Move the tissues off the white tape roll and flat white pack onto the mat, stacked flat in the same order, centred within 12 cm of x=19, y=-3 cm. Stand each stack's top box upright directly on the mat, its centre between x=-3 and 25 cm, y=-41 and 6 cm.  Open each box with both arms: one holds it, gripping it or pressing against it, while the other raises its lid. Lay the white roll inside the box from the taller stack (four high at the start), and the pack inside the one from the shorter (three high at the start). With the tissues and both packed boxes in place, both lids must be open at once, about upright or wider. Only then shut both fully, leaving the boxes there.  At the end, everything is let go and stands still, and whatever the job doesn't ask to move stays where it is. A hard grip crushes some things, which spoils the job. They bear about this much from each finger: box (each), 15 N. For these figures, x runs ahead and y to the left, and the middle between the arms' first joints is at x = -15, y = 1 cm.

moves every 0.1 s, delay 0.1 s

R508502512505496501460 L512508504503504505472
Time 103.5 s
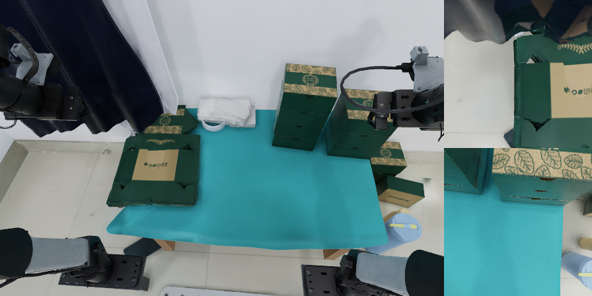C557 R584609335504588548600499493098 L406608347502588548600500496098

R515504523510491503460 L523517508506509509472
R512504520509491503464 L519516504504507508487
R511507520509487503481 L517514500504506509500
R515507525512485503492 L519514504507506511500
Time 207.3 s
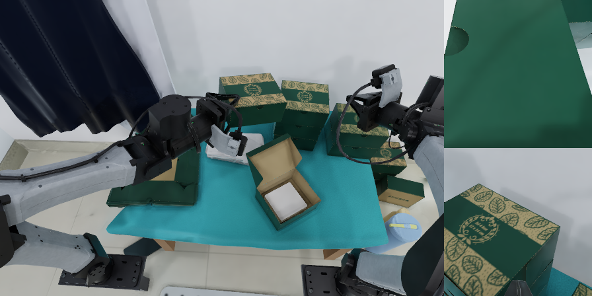C557 R574624366454534582587502549000 L502618353569521569484598486063

L468504467499483502500
L468506467499483502500
L469507468500483501500
L469509469500482501500
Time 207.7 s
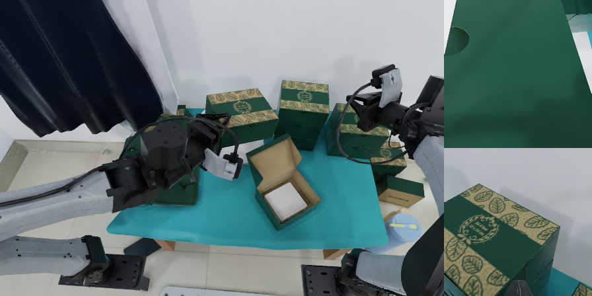C557 R574624366454534582587502549000 L497619341561525575482597483063

L470512468500482501500
L470513469500482501500
L471515470501481501500
L472515471501481500500
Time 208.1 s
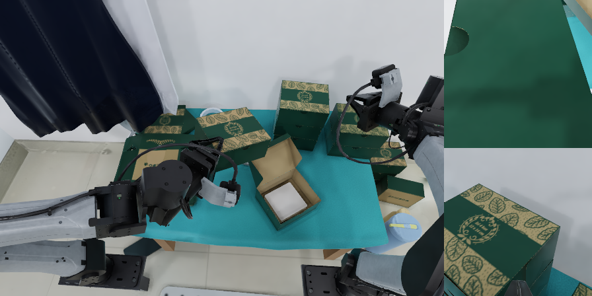C557 R574624366454534582587502549000 L493623326550528582479596480063

L473516472502481499500
L476518474502481498500
L481521475503480496500
L486517477503481493500
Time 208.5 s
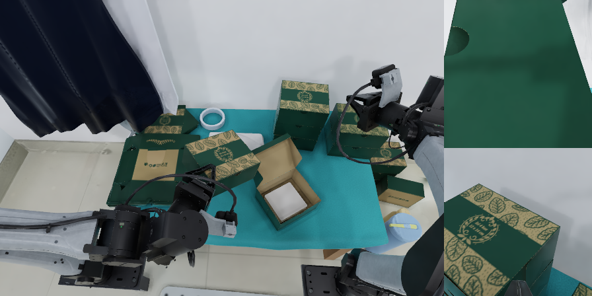C557 R574624366454534582587502549000 L487631313537533587470593478063

L494512479504482487500
L500512481504482482500
L504516482504484480500
L509522486503485477500
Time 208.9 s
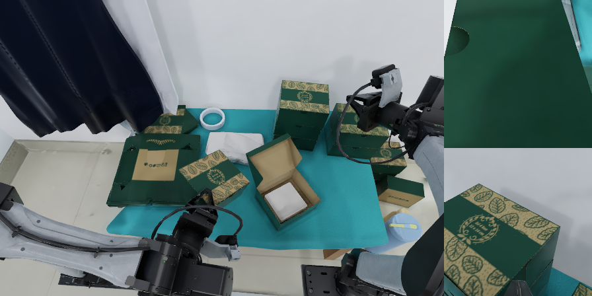C557 R574624366454534582587502549000 L484641305520532593461589478063

L512524490502487477500
L512525493502489480500
L508516495502493484500
L507514498502495487500
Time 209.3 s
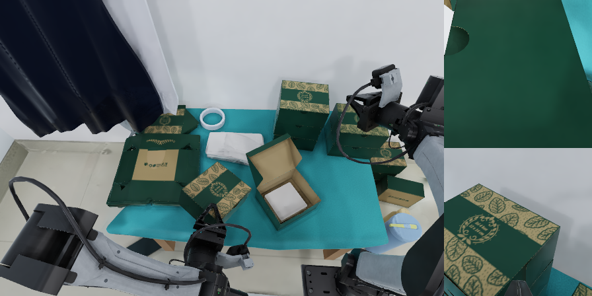C557 R574624366454534582587502549000 L488651301511528596473593476063

L506512501502497490500
L506513502502498494500
L505511502502499497500
L504509502502500498500
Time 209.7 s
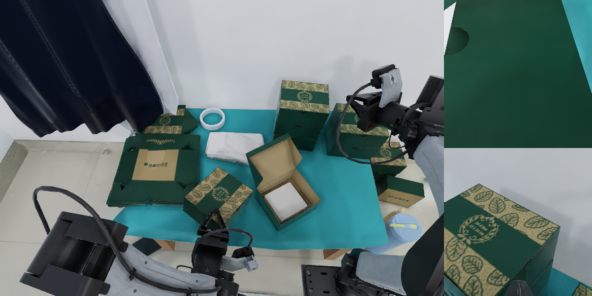C557 R574624366454534582587502549000 L489656300509527596480595476063

L503507502502500498500
L501506503
L500507503
L499507503
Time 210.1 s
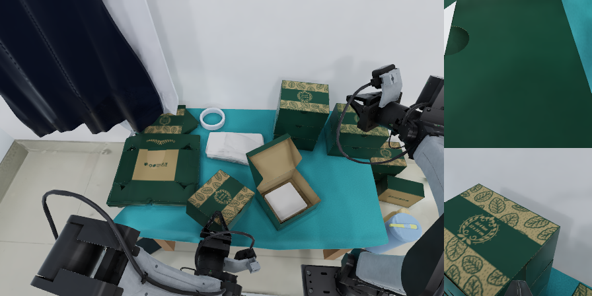C557 R574624366454534582587502549000 L491660300509527596482595475063

L498506503
L497504503
L496502503
L496501503
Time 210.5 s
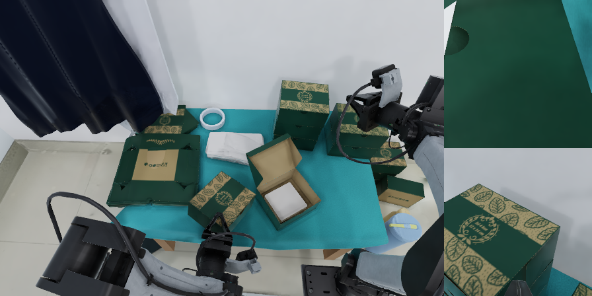C557 R574624366454534582587502549000 L491661300509527596483595475063

L496500504
L496500504
L496500503
L496500503503501501500
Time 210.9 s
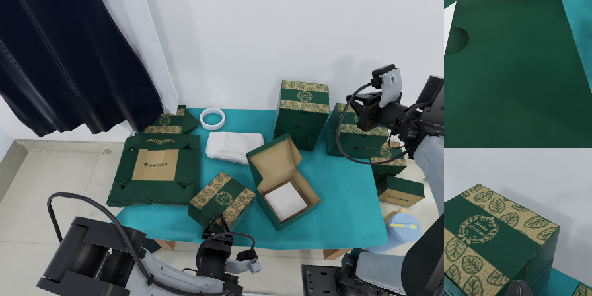C557 R574624366454534582587502549000 L491662300509527596483595475063

L497500503
L498500502
L499499502
hold
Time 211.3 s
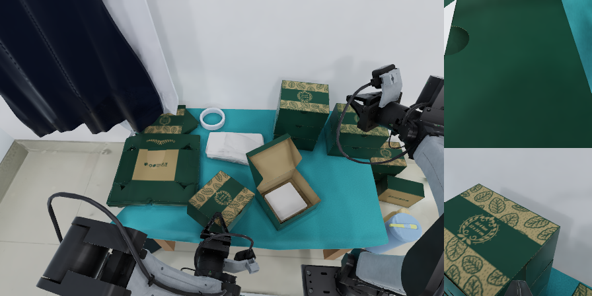C557 R574624366454534582587502549000 L490662300510525596482596477063

hold
hold
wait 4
L500506501500499500500
L501511503500498500500
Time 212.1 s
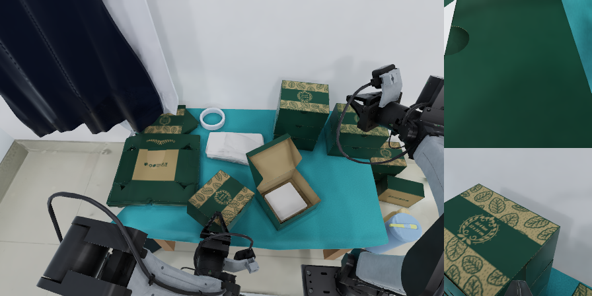C557 R574624366454534582587502549000 L490662301510524597483596478063

L501511503
L501513502
L501513500
L500513499
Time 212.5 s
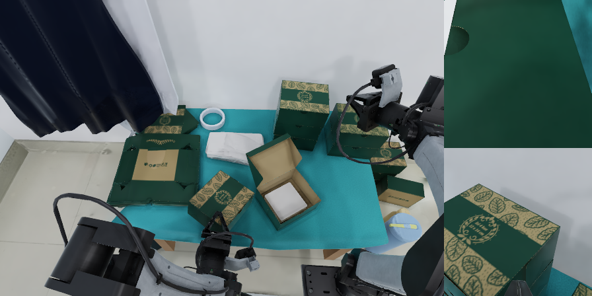C557 R574624366454534582587502549000 L491664302509524597483596477063

L499513500
L499512500
L499511500
L499511500
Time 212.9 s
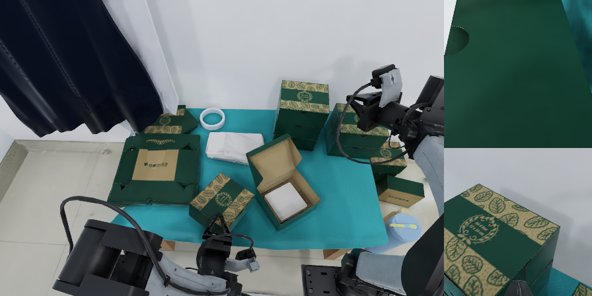C557 R574624366454534582587502549000 L491667301509524597483596477063

L499511500
L499509500
L499506500
L499504500
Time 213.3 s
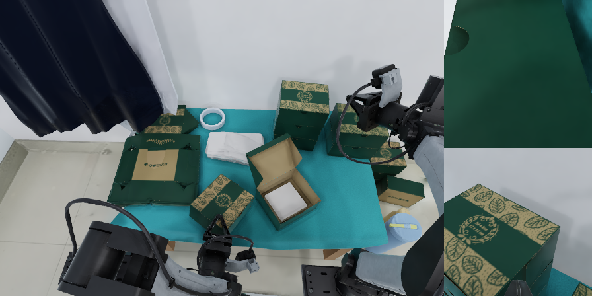C557 R574624366454534582587502549000 L491669301509524597483596478063

L499504500
L499504500
L499504500
L499503500
L499502500
hold
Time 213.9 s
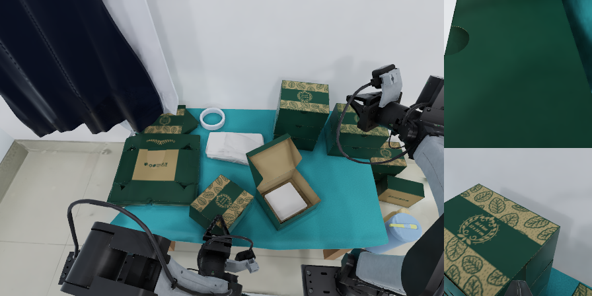C557 R574624366454534582587502549000 L491670302509524597483596478063

hold
L499501501495499497523
L498500503491498494523
L495497505488498494512
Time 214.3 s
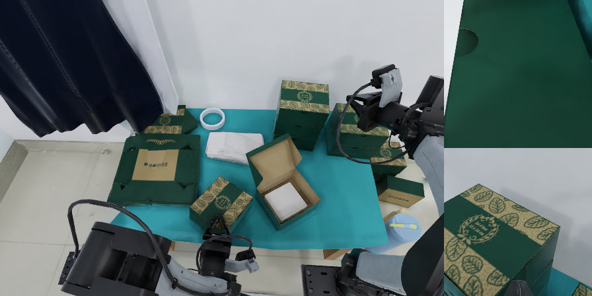C557 R574624366454534582587502549000 L491672302509525596487596476080

L496492505485499494500
L498495503482500498500
L498502501479501503500
L498505494482502506500
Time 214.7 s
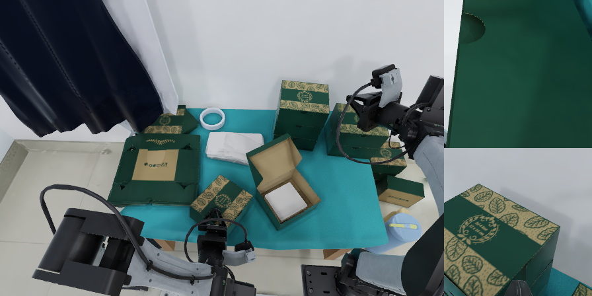C557 R574624366454534582587502549000 L490672304509538592497593463086

L498504487486503506500
L499502481490502503500
L502498479493502500500
L506496476494501496500
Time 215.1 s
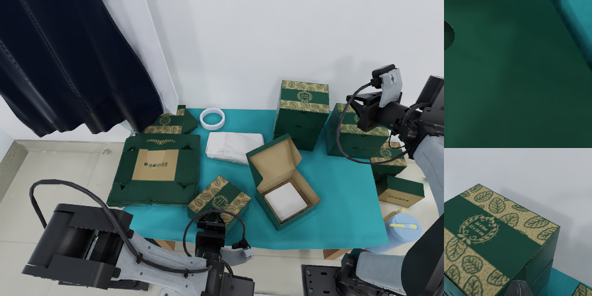C557 R574624366454534582587502549000 L487674303505548588489587453086

L509495476495501494500
L509494475496500494500
L507495475496500495500
L508497478496499495500
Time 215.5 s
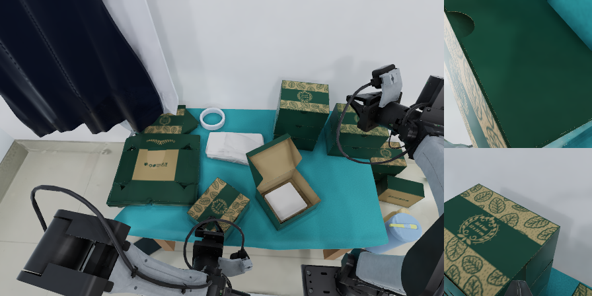C557 R574624366454534582587502549000 L486673297507549587488587452086

L507497480496499495500
L507497482497499495500
L506496483497499496500
L506496484497499496500
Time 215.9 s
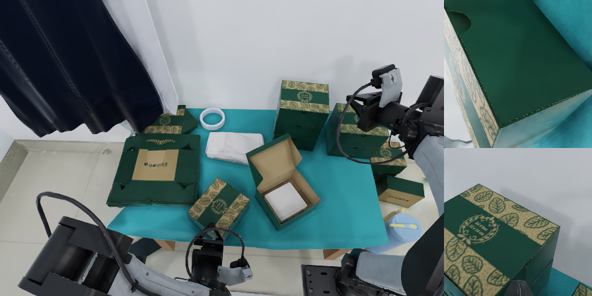C557 R574624366454534582587502549000 L486672293507549587490587452086

L506496484496500496500
L506497484496500497500
L506497486497500498500
L506498489497500498500
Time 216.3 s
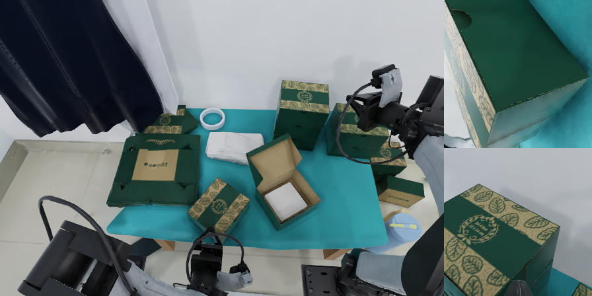C557 R574624366454534582587502549000 L486672290507549587491587451086

L506499491497500498500
L505498492497500498500
L506498492497500499500
L506498492497501499500
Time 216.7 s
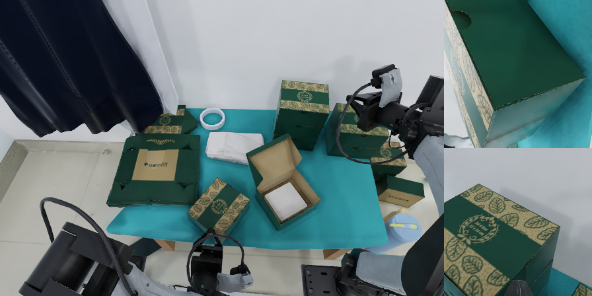C557 R574624366454534582587502549000 L486672289507549587492587451086

L505499493
L502500496
L501499498
hold
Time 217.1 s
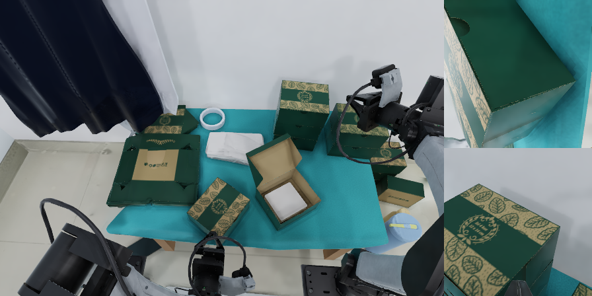C557 R574624366454534582587502549000 L488672287508551585493586449086

hold
hold
R491506490498500499500 L490494498497505495460
R481512480495501497500 L480488497494510491460
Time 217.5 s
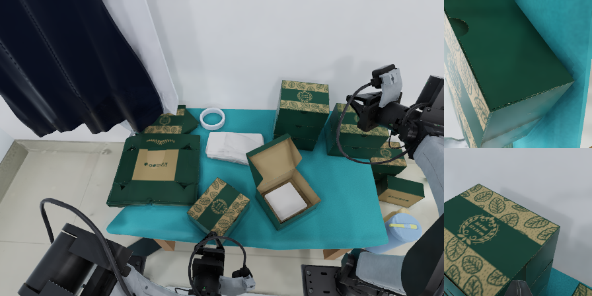C557 R574624366454534582587502549000 L487672287508552585493586449086

R473518471493502496500 L473483500493513490460
R470521467492502496500 L474483505494513492460
R473524468491503496500 L475488507495512495466
R485521479493504497500 L480495506498509500486
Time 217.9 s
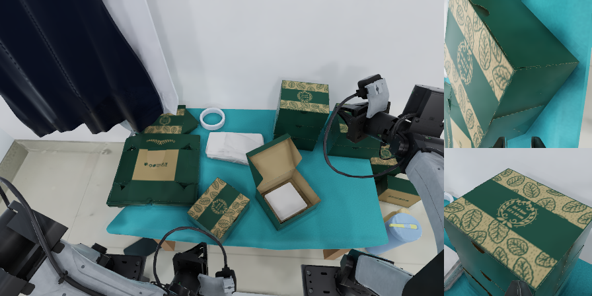C557 R565627358454540579587501549000 L482666286527557578500581441007

R485521479493504497500 L483496508498509500500
R482524474491505497500 L483497511497510498500
R475526467490504496500 L478495514495512497500
R486519478493504497500 L483497512498509500500
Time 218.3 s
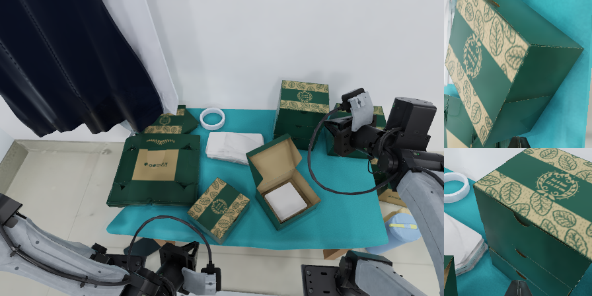C557 R557631350456547577587501549000 L477663288539559571500577436000

R488520479492505497500 L484500515498509501500
R484525475490506496500 L484503518496510501500
R477526467490505496500 L481500521495512499500
R489519478493506497500 L487503512497511502500
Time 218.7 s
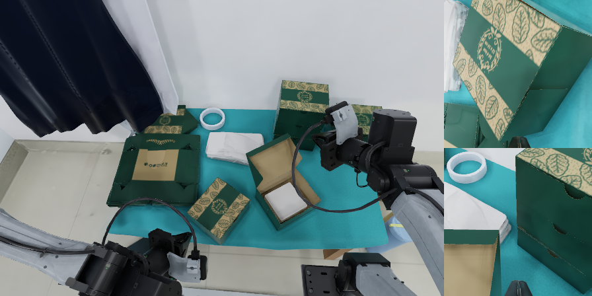C557 R549634342457553573587502549000 L473660293549559564501573431000

R491521480492507496500 L489508512497512504500
R487525476491507495500 L490509516494513502500
R481527470490506495500 L488508520492515500500
R492521480493508496500 L495508508494515501500
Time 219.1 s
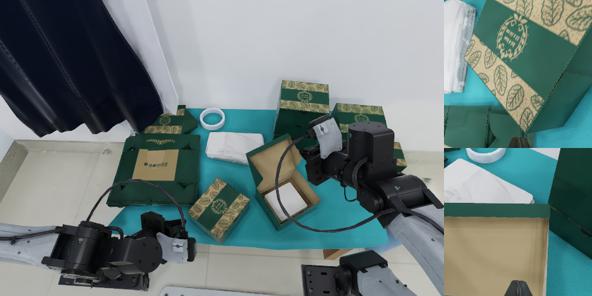C557 R541638334459559569587502550000 L469657301555560558502568427000

R494521482493510496500 L499512504493518502500
R490525478492509495500 L500516508490518502500
R484527472491508495500 L499512515488517498500
R495521482494509496500 L504511502490518498500
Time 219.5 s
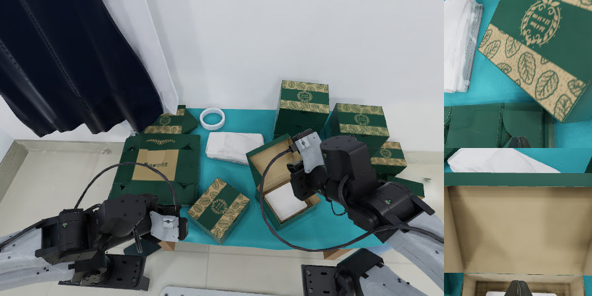C557 R533642326461565565587503550000 L466657310559562551501563423000

R496521484494511495500 L509512499489520497500
R492525480493510494500 L511509505487518495500
R484526475493508494500 L509508514485516494500
R494519486495509496500 L511499506490515493500
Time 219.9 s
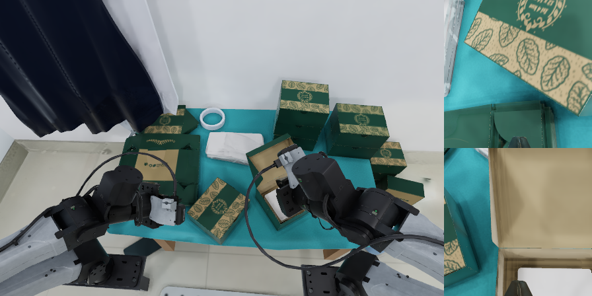C557 R526647317464571560587503548000 L466662315562569537493552415000

R494517488496510496500 L515494506492514490500
R489519484495509496500 L516496511491512490500
R481520479495508496500 L516499519488510490500
R488511488497508498500 L512500511491508492500
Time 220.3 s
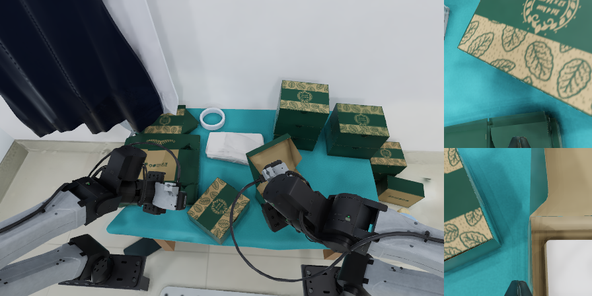C557 R520655310470578555589502546000 L468665321567570522488540409000

R486509491498509499500 L512501508492508491500
R482509489498508500500 L514501510492507491500
R479514486496506498500 L514505512490505492500
R486510491498506499500 L511503507492504493500
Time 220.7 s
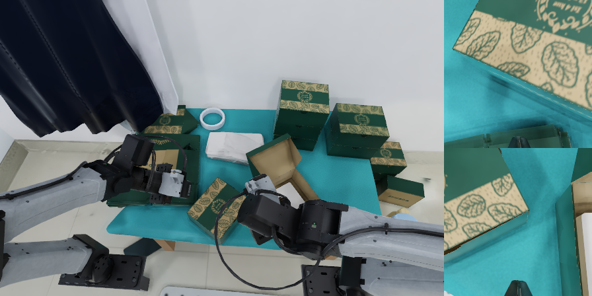C557 R514662304477584549590500543000 L471669325571570510485529405000

R486506494499506500500 L510499502496503493500
R487506495499505501500 L509498499499503494500
R487507496499504500500 L508499496499502495500
R488506497500503500500 L507502493498501496500
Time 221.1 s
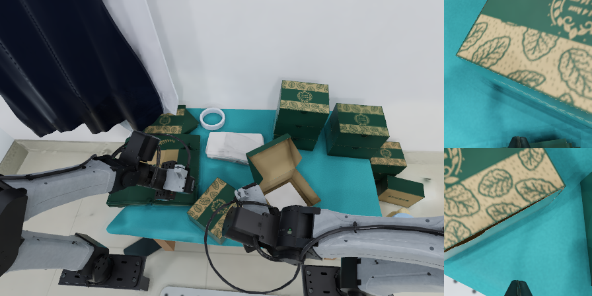C557 R511667300481587546592499539000 L473670327573568507484527405000

R488503497 L505504492497501497500
R491502500 L502506490495501498500
R493503502 L499508489495501499500
R495502503 L499506490495501499500
